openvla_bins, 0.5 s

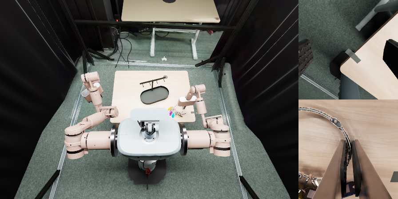R 329 78 1475, -2 47 88, 99 -9 7, 5. L -441 4 1316, -2 45 90, 72 -62 32, 82. Camera 1357, 2 -47 -88

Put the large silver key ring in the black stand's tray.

64 75 82 138 124 167 2 128 128 128 128 128 128 254
